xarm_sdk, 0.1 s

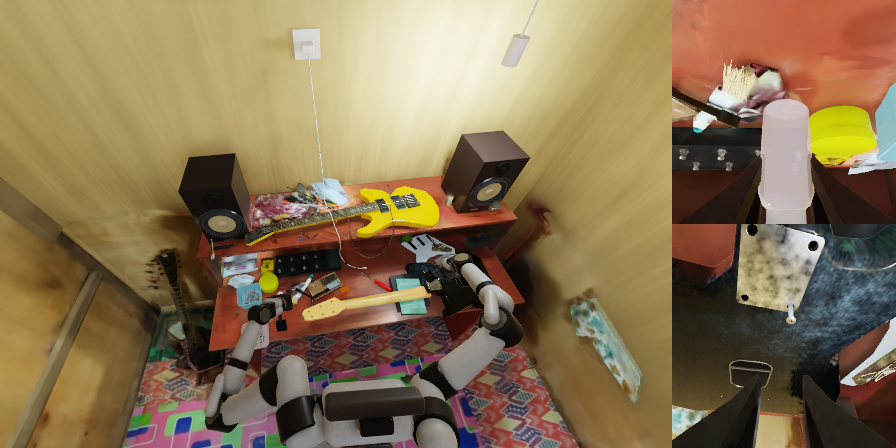R 510 -452 164, 14 -24 -96, 93 36 4, 26. L 458 282 102, 57 3 -82, -8 100 -1, 27. Camera -57 76 1228, 64 -4 -77, -6 -100 0
right.set_servo_cartesian([509.9, -452.4, 164.3, 177.3, 16.0, 110.3])
right.set_gripper_position(249)
left.set_servo_cartesian([458.3, 281.6, 102.1, -179.0, 34.8, -174.8])
left.set_gripper_position(251)

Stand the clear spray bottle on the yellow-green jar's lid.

right.set_servo_cartesian([510.0, -452.6, 164.3, 177.4, 16.0, 110.3])
right.set_gripper_position(245)
left.set_servo_cartesian([460.3, 282.6, 102.7, -179.3, 35.1, -174.9])
left.set_gripper_position(208)
